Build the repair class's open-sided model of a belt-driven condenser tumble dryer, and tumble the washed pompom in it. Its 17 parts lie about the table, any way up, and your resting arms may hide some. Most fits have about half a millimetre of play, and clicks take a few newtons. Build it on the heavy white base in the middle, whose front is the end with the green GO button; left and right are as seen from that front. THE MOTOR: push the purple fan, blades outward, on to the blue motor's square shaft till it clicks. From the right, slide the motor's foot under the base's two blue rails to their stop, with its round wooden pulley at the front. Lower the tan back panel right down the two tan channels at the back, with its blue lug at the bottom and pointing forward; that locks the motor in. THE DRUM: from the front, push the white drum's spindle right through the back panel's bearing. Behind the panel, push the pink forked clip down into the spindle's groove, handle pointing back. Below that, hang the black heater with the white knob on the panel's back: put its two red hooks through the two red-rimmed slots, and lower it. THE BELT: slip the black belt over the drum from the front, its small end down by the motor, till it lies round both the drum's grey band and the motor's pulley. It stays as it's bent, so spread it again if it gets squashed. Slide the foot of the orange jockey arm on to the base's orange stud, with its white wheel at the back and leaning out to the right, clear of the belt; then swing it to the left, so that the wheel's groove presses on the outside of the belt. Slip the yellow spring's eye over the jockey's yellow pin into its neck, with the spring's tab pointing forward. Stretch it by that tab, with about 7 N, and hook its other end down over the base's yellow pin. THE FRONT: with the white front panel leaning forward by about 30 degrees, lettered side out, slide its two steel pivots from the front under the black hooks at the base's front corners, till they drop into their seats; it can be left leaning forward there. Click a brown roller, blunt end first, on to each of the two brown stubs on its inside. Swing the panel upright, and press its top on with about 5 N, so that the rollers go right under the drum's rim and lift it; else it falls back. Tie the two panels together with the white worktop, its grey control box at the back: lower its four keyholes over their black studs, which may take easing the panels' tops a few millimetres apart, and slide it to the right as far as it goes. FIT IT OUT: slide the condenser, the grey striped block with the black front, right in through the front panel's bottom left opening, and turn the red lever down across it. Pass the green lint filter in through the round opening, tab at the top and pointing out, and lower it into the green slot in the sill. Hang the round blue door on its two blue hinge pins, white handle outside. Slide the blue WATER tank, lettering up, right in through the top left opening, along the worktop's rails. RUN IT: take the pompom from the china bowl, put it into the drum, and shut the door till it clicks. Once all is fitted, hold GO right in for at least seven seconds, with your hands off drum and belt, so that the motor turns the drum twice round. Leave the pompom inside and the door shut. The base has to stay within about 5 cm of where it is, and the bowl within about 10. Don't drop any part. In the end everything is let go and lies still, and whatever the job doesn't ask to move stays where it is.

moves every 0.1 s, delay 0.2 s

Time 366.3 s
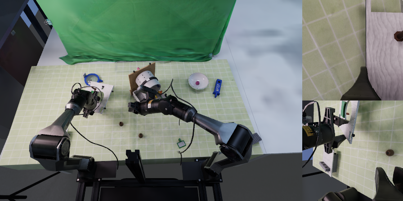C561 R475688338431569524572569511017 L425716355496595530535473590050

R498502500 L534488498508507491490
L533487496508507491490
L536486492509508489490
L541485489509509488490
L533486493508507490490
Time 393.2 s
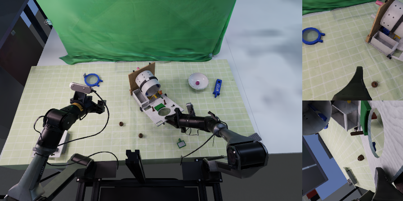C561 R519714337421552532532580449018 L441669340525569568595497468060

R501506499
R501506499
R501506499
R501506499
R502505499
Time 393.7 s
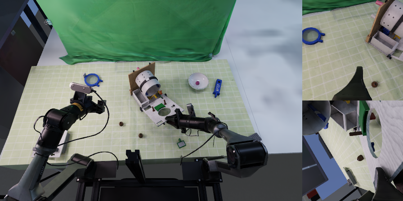C561 R519714337421552533532580450018 L441669340525569568595497468060

R502505499
R502504499
R501504499
R501504499
R501503499
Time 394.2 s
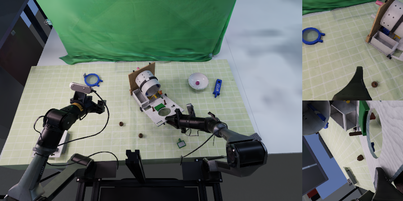C561 R519714337421551532532580450018 L441669340525569568595497468060

R501503499
R501503500
R501503500
R501503500
R501502500
R501502500
R501502500
hold
R503499498 L497503508501499502500
R506497497 L494505516503497504500
R510494495 L489510527506496507500
R514491495 L486516535506496511500
R515489494 L485519538506495512500
R515487492 L486520540507497513495
R515486491 L486521541509499514495
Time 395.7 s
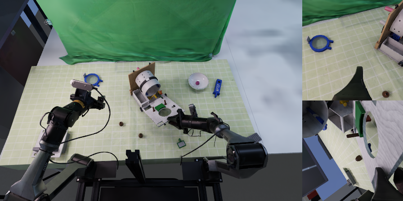C561 R523714336422553533531579448019 L438671349517565574595508471060

R513486492 L489519535508500512500
R514483491502498500500 L494522534508504513500
R515478490504497500500 L498525535508506514500
R509476493505498502500 L500521526506506511500
R509471495509496497500 L507524522504509511495
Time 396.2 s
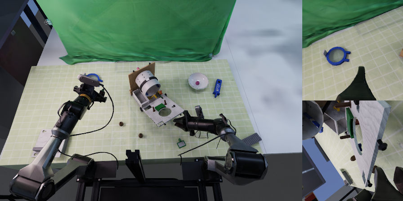C561 R531713333424556532534577446019 L434680365507558581591530472056

R511466497514494493500 L512529521503512511495
R508469499513495494500 L511525516502510508500
R505473499514493492500 L511530511500511507500
R504475500515492489500 L512535508499513508500
R503477502513493491500 L509530505498511507500
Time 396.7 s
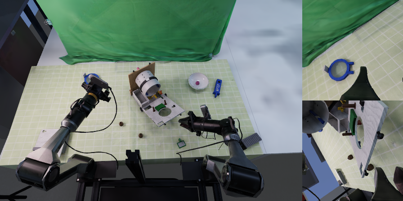C561 R536708331428560535543578455019 L438689372511554583581543461051

R504478503513493488500 L516528504501513505495
R505479504514493486500 L523527504504516503495
R507478506516493484500 L528532497502519501500
R507478507515493485500 L529535490498520501500
R506479507514494487500 L525532487496517500500
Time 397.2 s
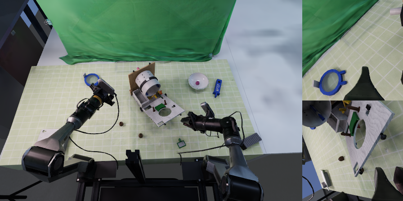C561 R539704331437568538561573469019 L445700374524553581568551447046

R506478508514494487500 L525532483494517499500
R507476509515494487500 L524533480493517498500
R506476508513495488500 L521530481494514498500
R507475509514495488500 L521530477493515497500
R508473510515495487500 L521530474492515496500
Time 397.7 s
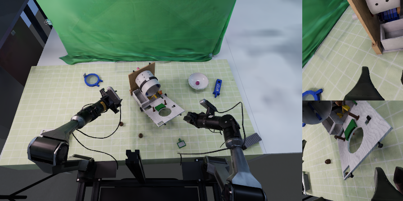C561 R542702333447574542576563484019 L456712368544556570551548429046

R506474509514495489500 L518526476492513497500
R506471510515495488500 L518525472491513496500
R507469511516495488500 L518525469490513495500
R506470511515496489500 L516522471491512495500
R506468511516496489500 L515521468490512495500
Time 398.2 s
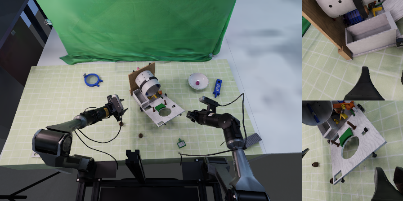C561 R546698337458576549587550497019 L464720358560559555538539416046

R506465512518496488500 L516520464489513494500
R505466510516497491500 L513517468490511495500
R504464511517497491500 L513516465489511494500
R504461512518496490500 L513515462487512493500
R503463510517497492500 L510513466488510494500
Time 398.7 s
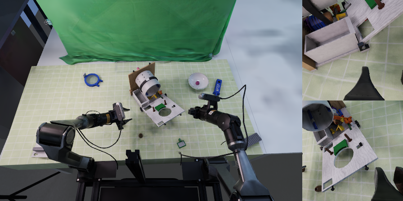C561 R549692341467574559593535508019 L470726347572559537524528407046

R503462509518497491500 L509510465488510494500
R502462508517497492500 L508508465488509494500
R502462508517497493500 L508508466488508494500
R501467505513498496500 L505506475491505496500
R500472504512498497500 L504505478492504496500
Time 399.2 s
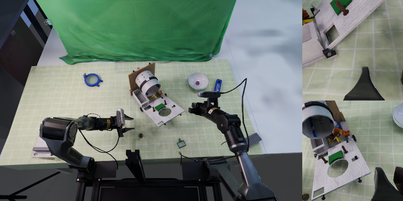C561 R551684345474567569596519518019 L475729334581556517511514402046

R499474502512498497500 L503504480492504497500
R499475502512498497500 L503503480492505497500
R499478501510498498500 L502503482492504497500
R500481500509499499500 L501503483493503497500
R500483499508499499500 L501503484493502498500
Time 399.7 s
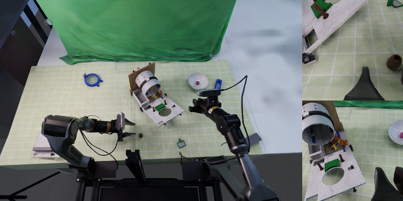C561 R551680348476561575597511522019 L476729328584553508505507400046

R499483499508499499500 L501503485494502498500
R499482499508499499500 L501503486494502498500
R499482499507499500500 L501503487494502498500
R500483498506499501500 L500503490495501499500
R500484497505500501500 L499503492496501500500
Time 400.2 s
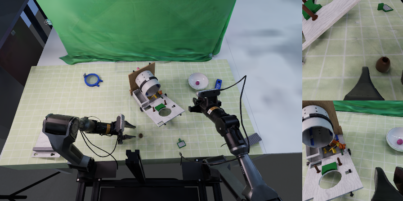C561 R551679349477558578597506524019 L477729324586550503502503400046

R499485496504499501500 L499503494497500500500
R499485496504500502500 L499503494496500500500
R500485497504500502500 L499503495497500500500
R499487497503500502500 L499503495497500500500
R499490499 L500503496
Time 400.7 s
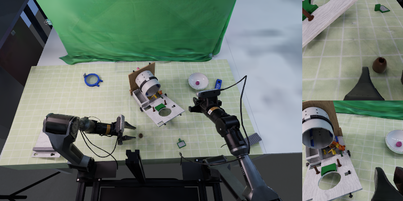C561 R551678348476556579597505525019 L477729323586550502501502400046

R499494499 L500502497
R500498499
hold
hold
hold
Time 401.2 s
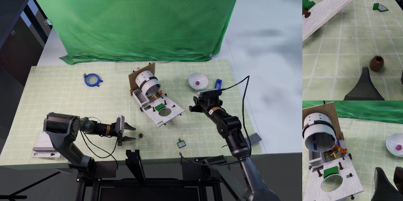C561 R550676348475555580596507525019 L477730322586550501501500400046

hold
L506504500
L513508501
L511507502
L511507503502499500500
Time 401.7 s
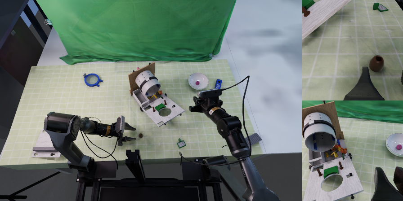C561 R551676348475555580597507525019 L478731321587550500501498400046

L511507504503499500500
L511507504503499500500
L509506504
L508504504
L508504503
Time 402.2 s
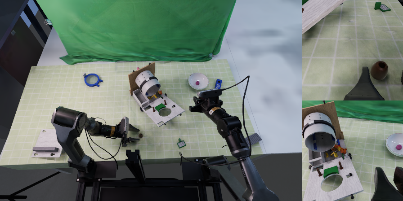C561 R551676348475555580597506525019 L482734321587550501503498400046

L509503503
L509503504
L508502505
L506500506503500500500
L504499506503500500500
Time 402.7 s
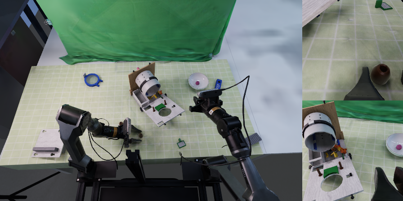C561 R551676348475555580597506525019 L485736321586550501503497400046

L503499505503500500500
L503499505503500500500
L503499505503500500500
L502499504
L501500503
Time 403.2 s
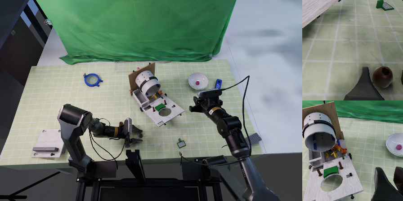C561 R551676348475555580597506525019 L486736322587550502503498400046

hold
hold
hold
hold
L499501500500500500466
L499500500500500500466
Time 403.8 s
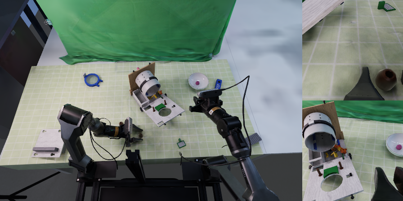C561 R551676348475555580597506525019 L486736322587550503503500400046

L500500500500500500480
L499500500500500500490
L499500500500500500490
L500500500500500500490
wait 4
L500496500
L500493500
L500484500
L500477499
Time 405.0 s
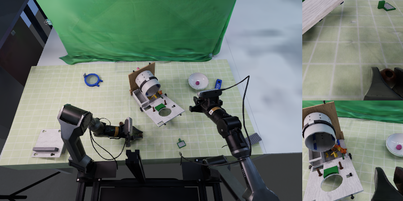C561 R551676348475555580597506525019 L486735323587550503504500400023

L500471495498502501490
L500467490497503502490
L501470483493505504490
L502474476489506506490
L508477485484500504490
